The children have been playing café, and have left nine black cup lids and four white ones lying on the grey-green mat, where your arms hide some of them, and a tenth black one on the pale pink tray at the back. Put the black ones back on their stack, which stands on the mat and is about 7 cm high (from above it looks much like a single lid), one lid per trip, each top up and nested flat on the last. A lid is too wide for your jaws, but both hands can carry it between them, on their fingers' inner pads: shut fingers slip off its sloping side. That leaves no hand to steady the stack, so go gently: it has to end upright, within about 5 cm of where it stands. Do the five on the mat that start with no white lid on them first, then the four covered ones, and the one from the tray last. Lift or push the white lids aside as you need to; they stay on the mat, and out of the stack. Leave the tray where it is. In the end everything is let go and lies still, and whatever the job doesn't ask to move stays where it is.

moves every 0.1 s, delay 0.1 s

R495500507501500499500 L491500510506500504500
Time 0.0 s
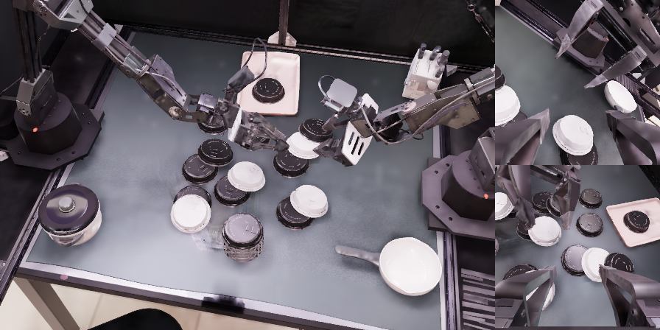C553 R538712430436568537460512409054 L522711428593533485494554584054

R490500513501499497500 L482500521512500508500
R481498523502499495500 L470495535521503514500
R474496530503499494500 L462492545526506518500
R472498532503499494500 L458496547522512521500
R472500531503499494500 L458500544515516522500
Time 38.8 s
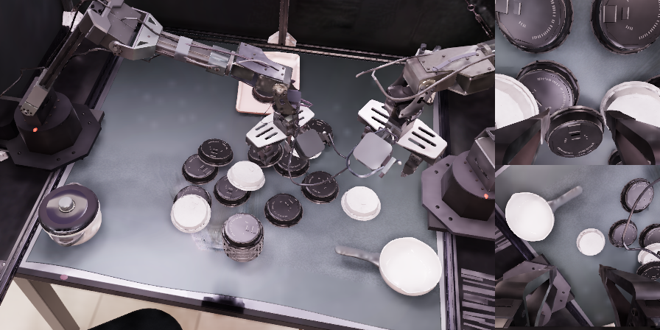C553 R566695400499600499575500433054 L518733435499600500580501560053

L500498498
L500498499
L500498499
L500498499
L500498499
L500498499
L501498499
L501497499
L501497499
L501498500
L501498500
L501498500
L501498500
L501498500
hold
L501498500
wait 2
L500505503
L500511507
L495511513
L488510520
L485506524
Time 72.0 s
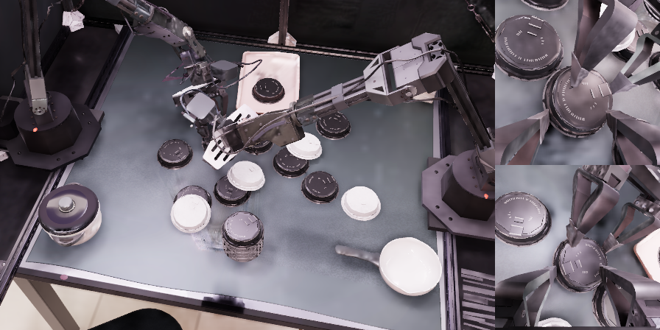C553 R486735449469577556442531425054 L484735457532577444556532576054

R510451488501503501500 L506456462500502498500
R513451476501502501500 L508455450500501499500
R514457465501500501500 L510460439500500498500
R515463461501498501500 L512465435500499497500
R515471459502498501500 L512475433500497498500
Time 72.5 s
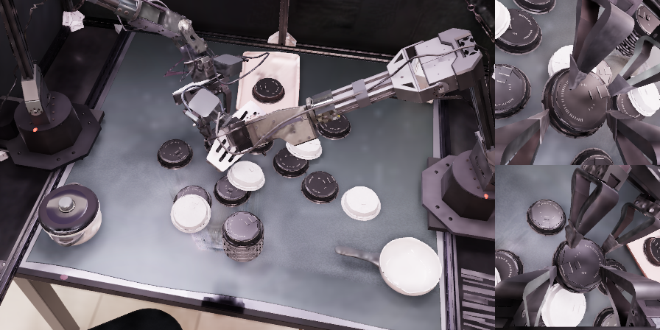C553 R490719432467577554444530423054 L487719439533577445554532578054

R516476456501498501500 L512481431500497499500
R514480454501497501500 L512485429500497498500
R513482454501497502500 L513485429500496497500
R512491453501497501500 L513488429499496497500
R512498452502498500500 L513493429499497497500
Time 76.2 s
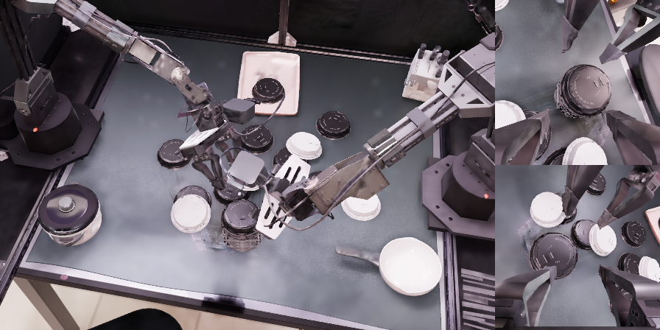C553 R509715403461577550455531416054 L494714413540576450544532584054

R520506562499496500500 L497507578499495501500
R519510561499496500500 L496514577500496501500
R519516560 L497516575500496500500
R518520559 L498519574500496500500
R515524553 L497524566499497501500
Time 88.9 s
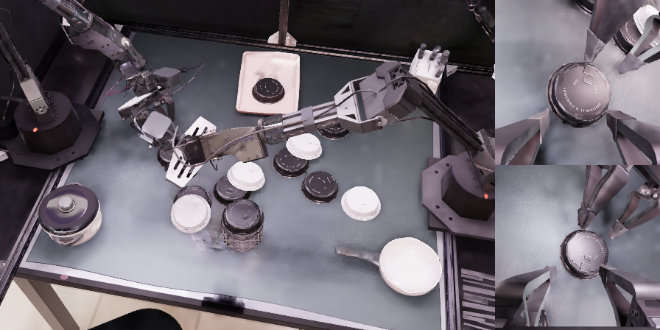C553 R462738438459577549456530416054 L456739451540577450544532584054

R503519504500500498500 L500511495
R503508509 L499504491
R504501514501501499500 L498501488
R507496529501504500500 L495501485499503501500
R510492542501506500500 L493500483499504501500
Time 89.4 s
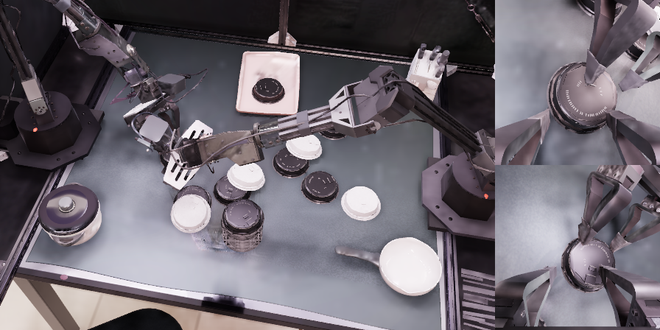C553 R461740441459577549455531416054 L458741449541576450544532584054

R508492532501504500500 L493500487499503501500
R509492529501504500500 L493500489499503501500
R509493529501505500500 L493501489499504501500
R509492529501505500500 L493500489499504501500
R509493529501505500500 L493500489499504501500
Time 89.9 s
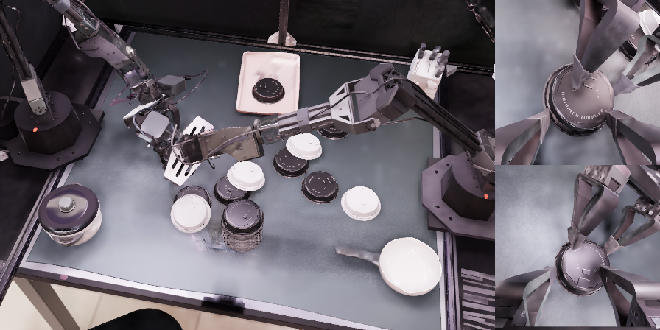C553 R461740441458577549456530415054 L458741449542576450543532584054

R509493529501505500500 L493500489499504501500
R508492528501505500500 L493500489499504501500
R509493529502505499500 L493500489499504501500
R504485523501504500500 L497496492500504501500
R500478518501504502500 L501492495501504501500
R503474517501504501500 L501484494501504500500
R506471515502503500500 L502477493500504499500
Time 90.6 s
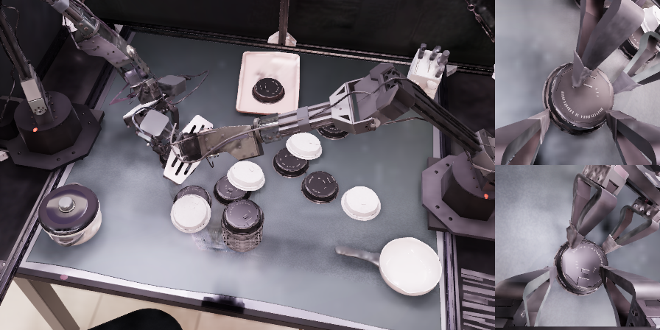C553 R461739442460577549456530416054 L458739449540577450543533584054

R509457510501503501500 L507464487500503498500
R511446503501503502500 L511454482501503498500
R521440488501503502500 L521447468501504497500
R530440476502502502500 L529444456501504496500
R538448463 L536451444501505496500
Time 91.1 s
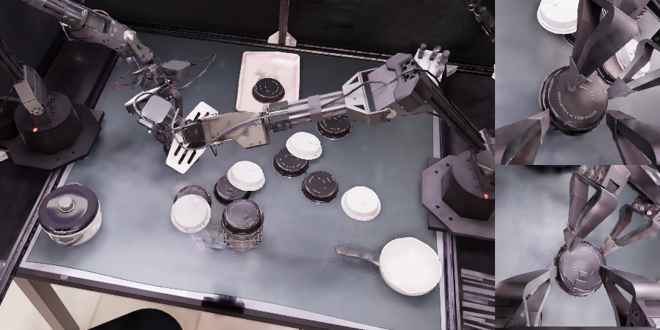C553 R467722435460577550455531416054 L465722441541577450541533585054

R542457458 L539459439501505497500
R546469454 L542468436501504497500
R547476453502502499500 L544473434500503497500
R548484452 L545479431500503496500
R548489450 L546482429500503496500
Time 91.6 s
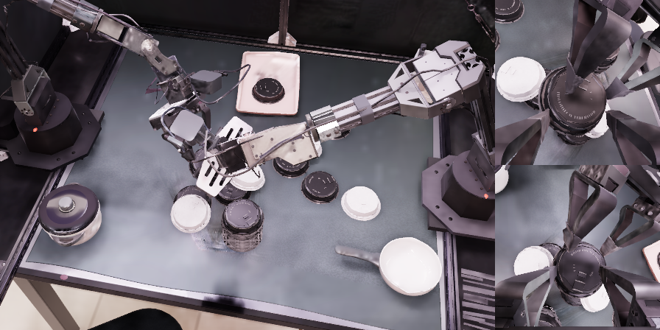C553 R485711410461577550454531416054 L483711416540577450543533584054

R543496456 L541489434500503496500
R539502462 L536493440499503496500
R530512475 L527498453499502496500
R523519484503501498500 L519502463499502496500
R513518497503501498500 L508506477500502498500
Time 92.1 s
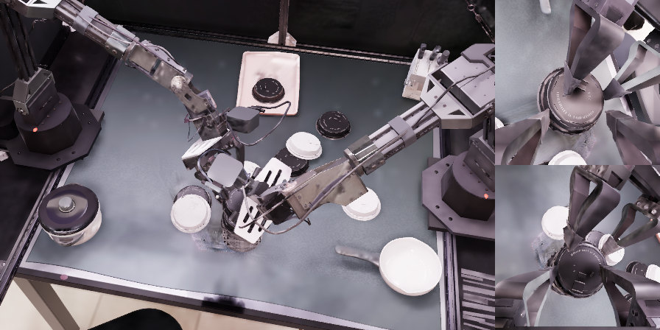C553 R500714391461578550455531416054 L498713396540577450544532584054

R506517506503501499500 L499509486
R503517510503501499500 L497505490
R502516512502501498500 L496504492
R503514511502501498500 L495503492
R503513510502502498500 L496502492
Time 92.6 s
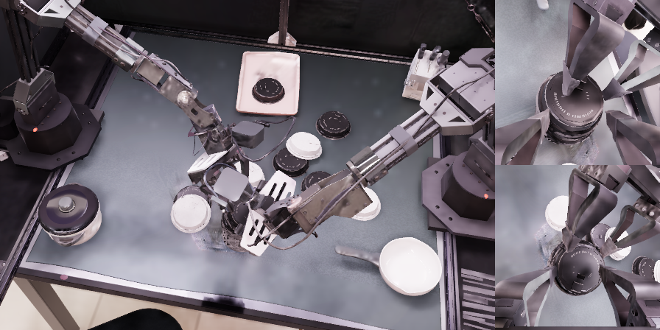C553 R500719390460577549456531416054 L498718395540576450544532584054

R502509507502502499500 L499499496500501499500
R501506504501502499500 L500498499500500499500
R502505499 L501494504500500498500
R503505495501500499500 L503490508499499497500
R503497491500500500500 L502488510
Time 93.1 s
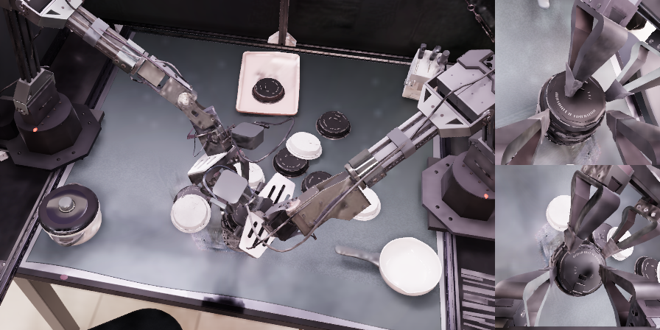C553 R500720389460577550455531416054 L498719395540576450544532584054

R503488490500500501500 L502483511
R507483490500499501500 L496480509500499499500
R511481491 L490478507500500500500
R509484493 L492481504
R506491497 L498484503
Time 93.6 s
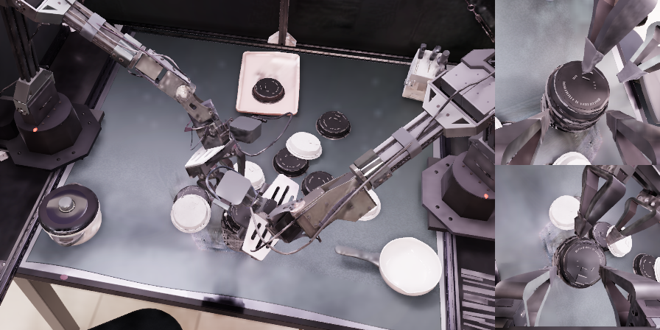C553 R502716386460577549454530416054 L495718398538578450543533584054

R505496499 L501486501
R504497499 L502486501499499497500
R504497500 L502486501499499497500
R504497499 L502486501499500497500
R503497500 L502490501
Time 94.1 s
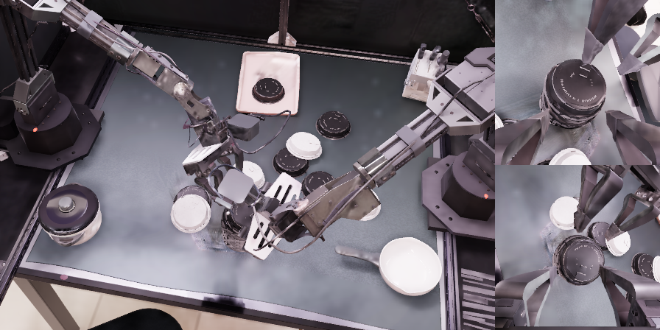C553 R503715386460577549455530416054 L495716398538577450543533584054

R502499500 L501494501
L502496501
L501498500
hold
hold
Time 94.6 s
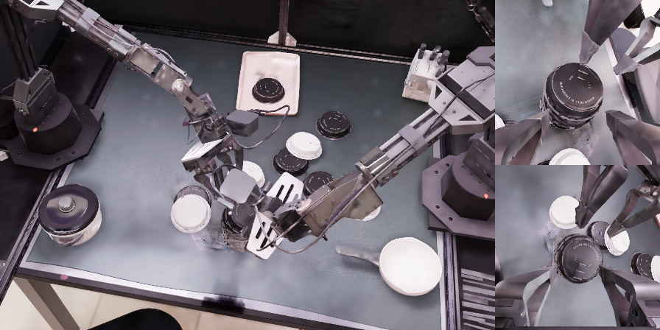C553 R503715386459577549455530416054 L495714399539577449543533584054

R502500500497500497500 L489498501
R505500500495500496500 L477496502
R507498501489502493500 L458491503
R509497502484503490500 L445486503
R510496504481505487500 L436484502
R509495502479505487500 L434485503
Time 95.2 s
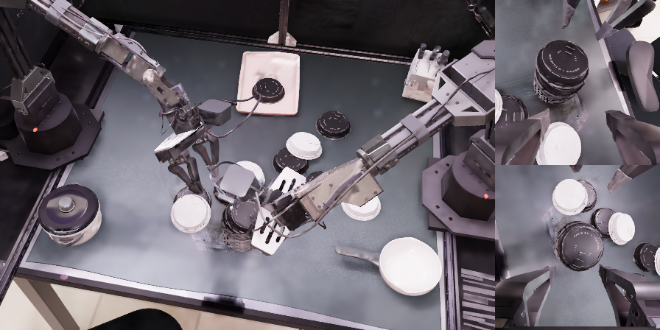C553 R508715385471588537459523412054 L478708401541576449543533584054

R510499500477505485500 L433491504
R509501499476505485500 L432497505
R507508499477505486500 L440511504
R506514499479505487500 L447525504503502501500
R503517498485504491500 L465531503503501501500
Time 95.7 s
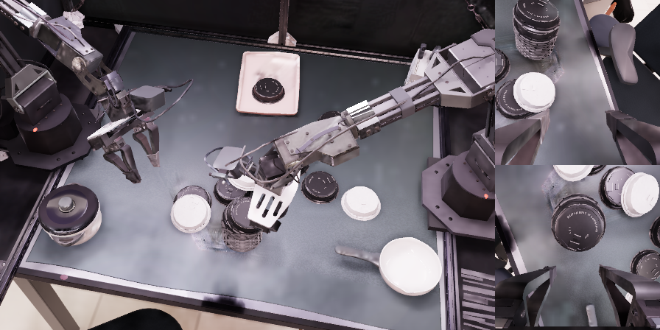C553 R513716386493600507459504409054 L451706403541575449543534584054

R501519498491503493500 L478532502
R499514498495502496500 L490524501
R498509498497501498500 L495515501
R498507499 L498510500
R498507500 L497510500501500503500
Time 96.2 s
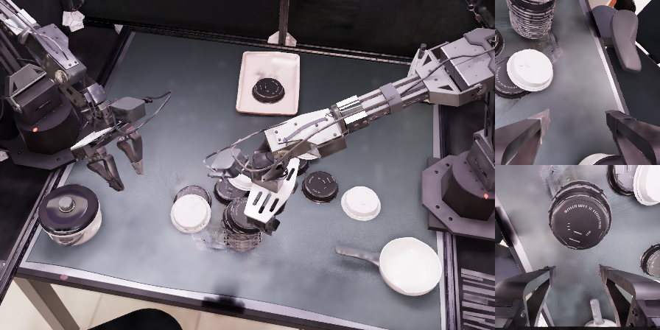C553 R514719385498600500457499410054 L446712403542575449544532584054

R498507501 L498509500
R498507501 L498509500
R498505500 L499508500
R498502501 L499505500
L499503500
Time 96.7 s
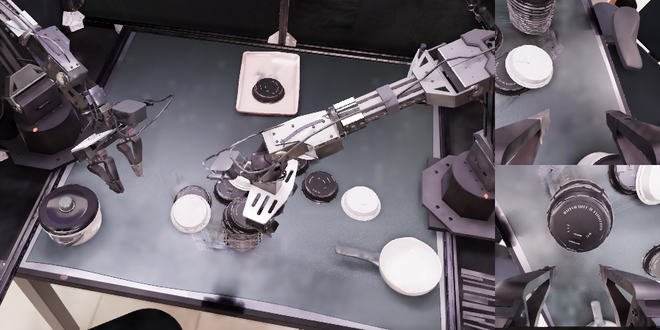C553 R513721385500600499456499410054 L446713403540576450543533584054

hold
hold
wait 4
R498505500
R497511501500501501500
R494511502
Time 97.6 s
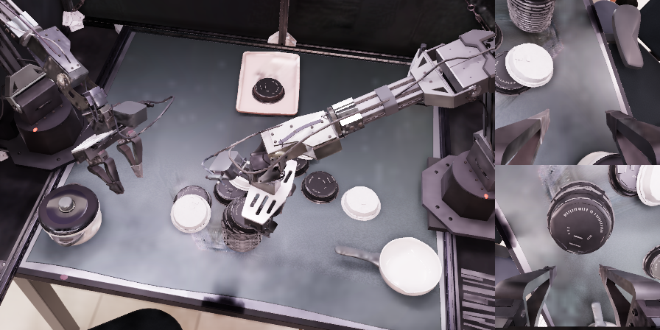C553 R512722385498600499456498410054 L446714403540577450543533584054

R494510504
R492506506
R489501507
R489500506
R491500506
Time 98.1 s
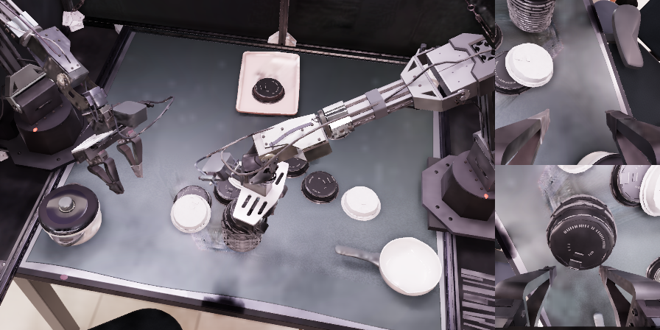C553 R508724387498600499455498410054 L446714403540577450543533584054

R493499505
R494499504
R494498504
R495499503
R495499502
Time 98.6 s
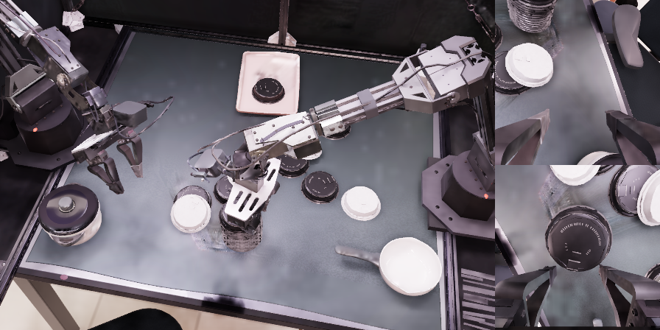C553 R505724389498600499455498410054 L446714403540577450543533584054

R497500502
R500496500
R503493498
R506494496
R509493494
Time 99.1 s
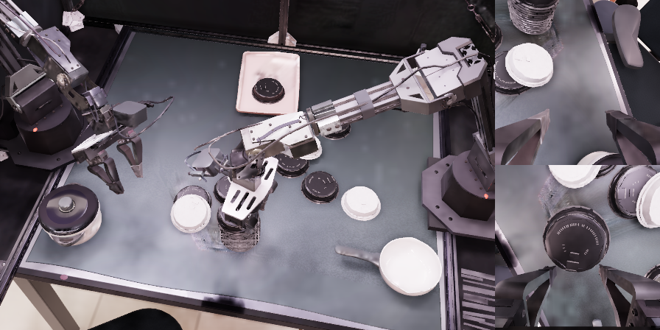C553 R505724389499600499455499410054 L446714403540577450543533584054

R517490491
R524486488
R531480484
R535476483500499500500
R525482487
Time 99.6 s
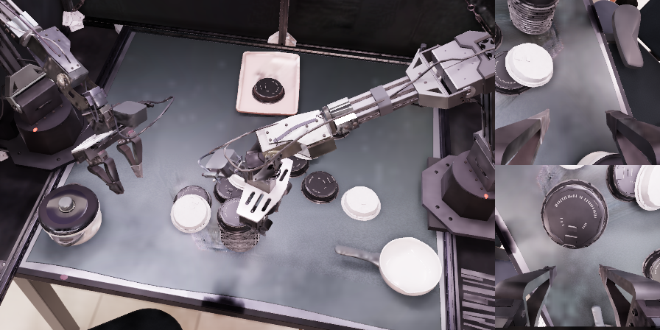C553 R514720385499600499455499411054 L446714403540577450543533584054

R514490493
R507496498
R506497499
R505496499
R504497498
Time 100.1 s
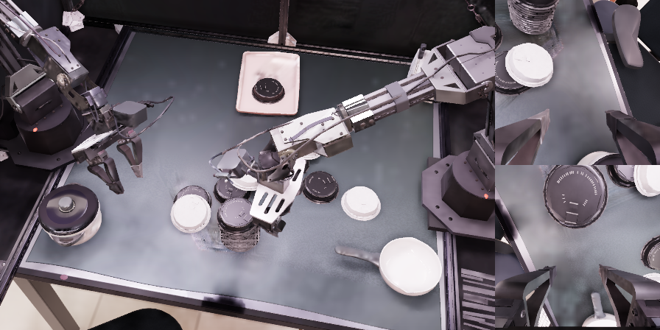C553 R517718384499600499456499410054 L446714403540577450543533584054

R502499499
hold
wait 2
R504500506 L508500506
R508500512502500501500 L515500511
R516500527504500503500 L534499525
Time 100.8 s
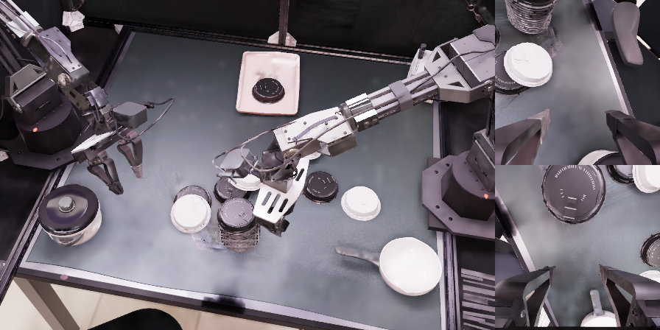C553 R519717384499600500456499410054 L447715405539578450545532584054

R522500539506500505500 L549497534
R526501548507500506500 L559496541498497500500
R528502551508499506500 L562496542497497500500
R529504552509499506500 L562497542498498500500
R530505551510499507500 L563497543
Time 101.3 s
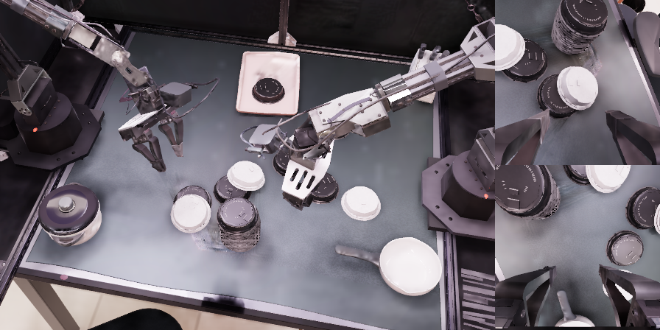C553 R531717403491599510456505410054 L470716422538578450545532584054

R531506551510499507500 L563498544
R531507551511499506500 L563498544
R530508551511499506500 L562499544498500498500
R530509552511499506500 L562498545
R531510551511499506500 L562499545
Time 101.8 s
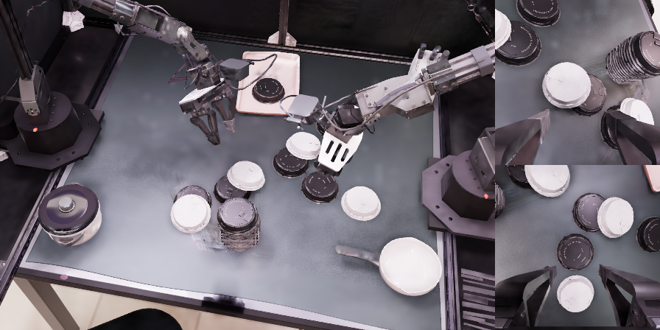C553 R545718424479594525456513411054 L496719441537577449544533583054

R531511551512499506500 L562499545
R531513550512499507500 L562500546
R532515550512499506500 L561501546500501497500
R531517547512499506500 L559502544
R530518545511499505500 L557501543
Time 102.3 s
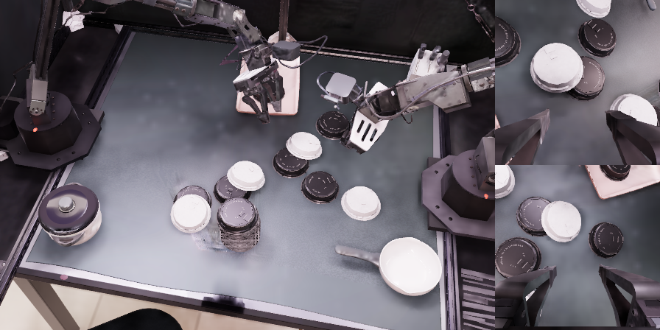C553 R558722446467585542454524415054 L522725460537577448545534582054

R526520538510499504500 L550501537501500497500
R523521533508500503500 L543500532
R516519522505499501500 L531496522501501497500
R511517513503498499500 L522492514500501497500
R507514506501498498500 L513487509500500497500
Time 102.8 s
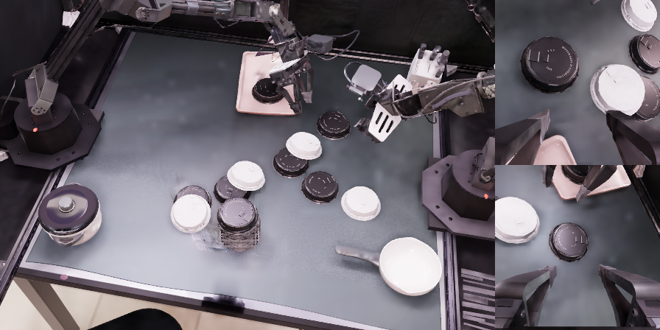C553 R566726459460575552450530419054 L537732472535577448546534582054

R504510502500498497500 L508483505500499497500
R504509500499499497500 L506481503501499496500
R504509500499500497500 L505481503501499496500
R504509500498501497500 L505482503501499496500
R504509500498501497500 L504481502500499496500
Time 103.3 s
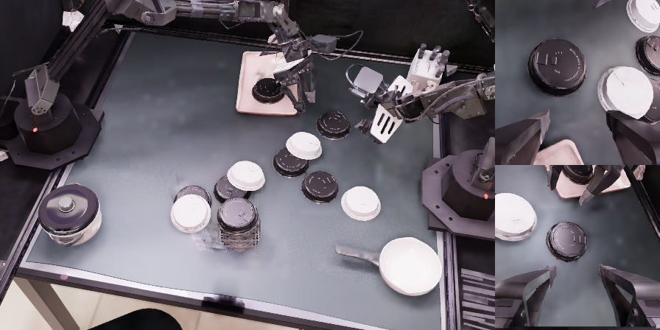C553 R567728460459575552452531418054 L538733473535577448546534582054

R503506500 L504482502500499497500
R501504500 L503483502500500497500
L503486502
L502489502
L501495501
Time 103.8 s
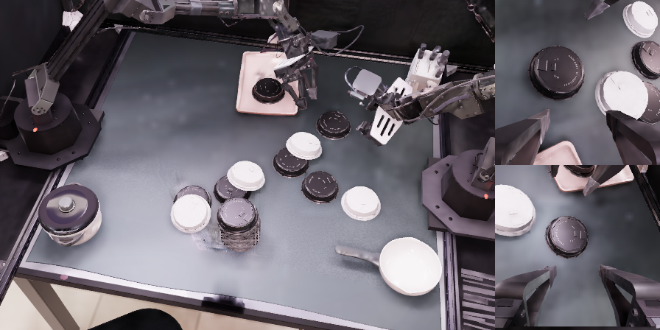C553 R567729460461577551452531418054 L539729473537577448546533582054

L501497500
hold
hold
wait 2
R486501500501499500500 L509515497500500501500
R472504500502499501500 L519529493500500502500
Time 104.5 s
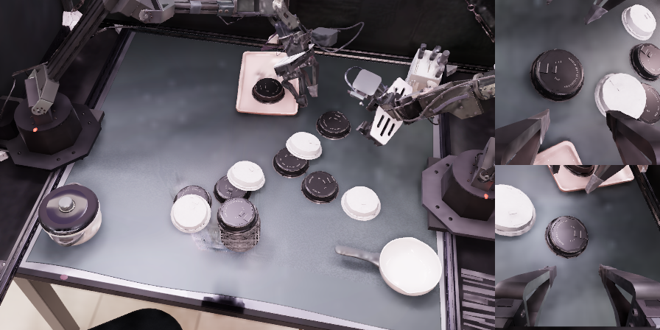C553 R567730460461577551451530418054 L540727474539576448547532582054

R464511500502498501500 L525541492500501503500
R461516501503497500500 L528543490500501504500
R471518503503497499500 L522538489500502503500
R479516504503497500500 L514535489
R490512505502497500500 L504527490
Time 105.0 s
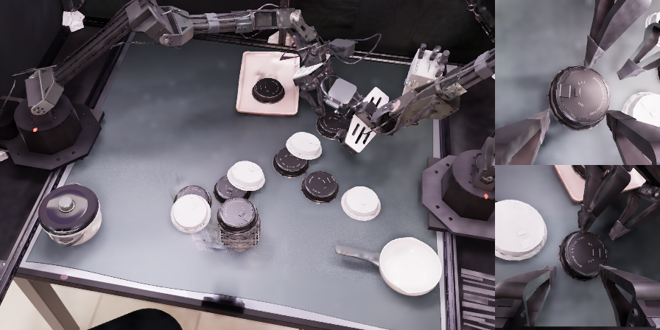C553 R555738460462577552450530419054 L551738474538577448546532583054

R496509504502497499500 L498520490
R498502508 L497514484
R499498512 L497512477499502502500
R502496515502502500500 L497508464499505501500
R503495516502503501500 L497507451499508502500
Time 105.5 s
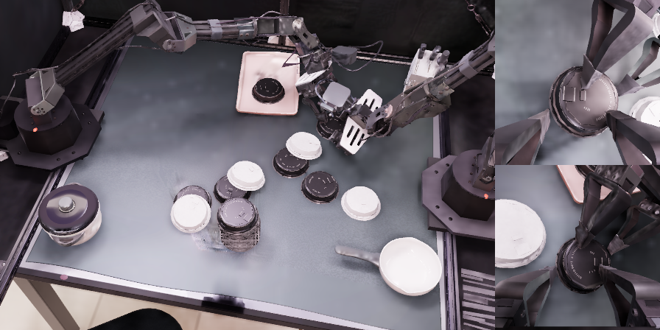C553 R554740463461576552452531418054 L552740471539576448546533583054

R502495512502502501500 L498507459499507502500
R503496511502502500500 L497506460499507502500
R503495511502503501500 L497506460499507502500
R503495511502503501500 L498506460499506502500
R503496511503503501500 L498506460499507502500
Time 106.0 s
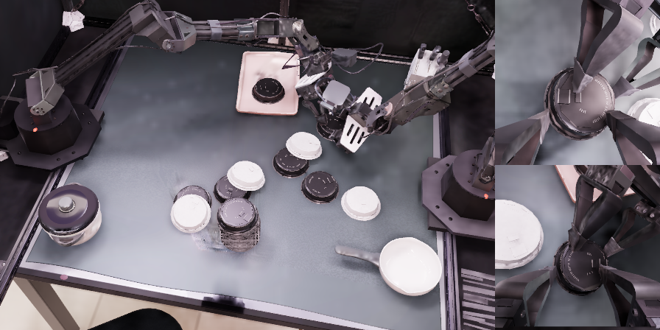C553 R553740463460576551453531417054 L552740471539576448545533583054

R503495511503503501500 L498506460499507502500
R503495511503503500500 L498506460499507502500
R504496510502504500500 L498506459499507502500
R504496510502503500500 L498506459499507502500
R504496510502503500500 L498506459499507502500
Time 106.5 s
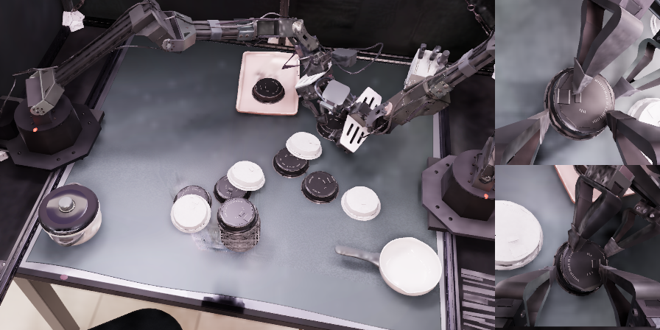C553 R553740463460576551453531417054 L552740471539576449545533583054

R499491506502502501500 L500499469500506501500
R495487503501501501500 L502492479500504500500
R495483502 L500492477500505500500
R495481502 L498493475499505501500
R495478501 L497487475500504501500
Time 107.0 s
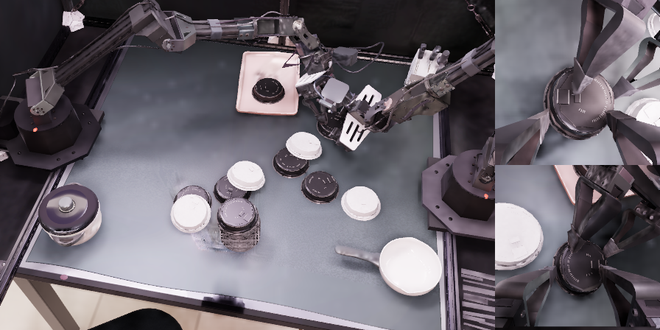C553 R553737463461577551453531417054 L551739470538577448546533582054

R496475500 L497482475500503501500
R491467493 L492473469499503501500
R487460487500501502500 L487467464499504501500
R478457475 L478465453499504501500
R472457465498502502500 L470465445499503501500
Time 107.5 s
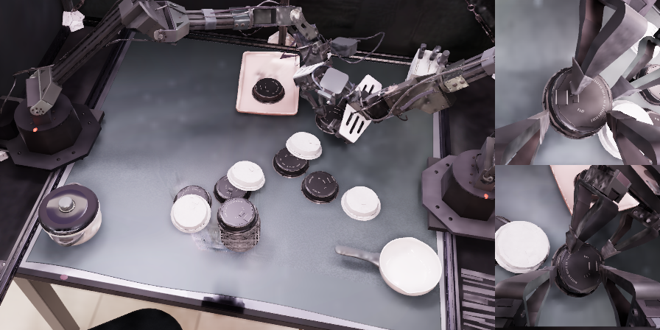C553 R549725459461576551454532417054 L547726465538577448546533582054

R465461455 L462470437499503501500
R462466451 L457475434
R458471447499500501500 L453484432500502502500
R456474445 L450488432
R455478443500499500500 L447494431500501503500
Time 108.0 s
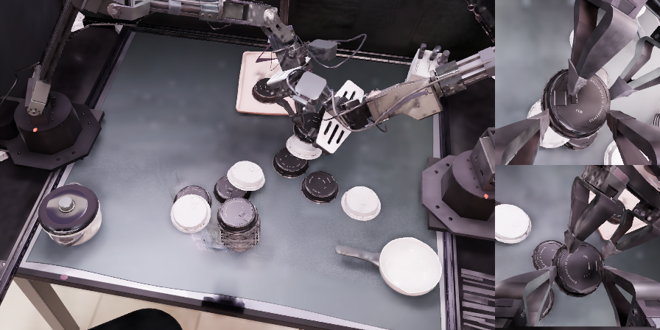C553 R532712436461578549454530417054 L530713442538577448546532582054

R454480442 L446499431
R454484442 L446503432501501502500
R454486442500499501500 L446506434
R453489442 L445511435501501503500
R453491442 L445514436502501503500
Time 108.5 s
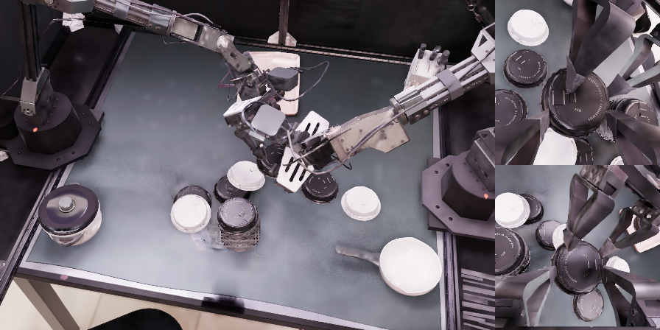C553 R512708410461578548456530415054 L510709415539577449545533583054

R457495448 L450519442502502502500
R462497454499500502500 L455521448502502502500
R471500467 L464528462502502503500
R479502478500500503500 L472534473503502504500
R490503491 L482533485503502504500
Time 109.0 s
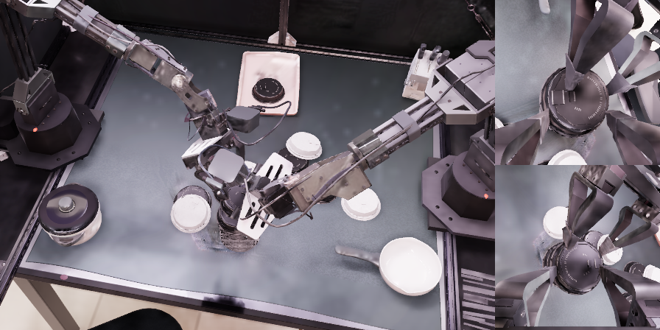C553 R498712391461579548456530415054 L495713396539577450544532584054

R497503499501500501500 L488529492503502504500
R498500501 L491529496503502504500
R499501501 L493531500503501504500
R499501501 L493532500503501504500
R499501501 L493532500503501504500
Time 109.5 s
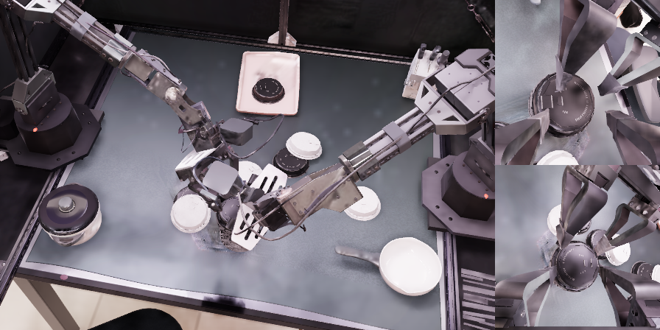C553 R497716390461578549456531416054 L493716394539576449545533583054

R499499501 L493531500503502504500
R500497501 L492529501503502504500
R498493498500499503500 L494527504503501505500
R496490494499499503500 L496526508503499505500
R497490489499498503500 L497524512503499505500
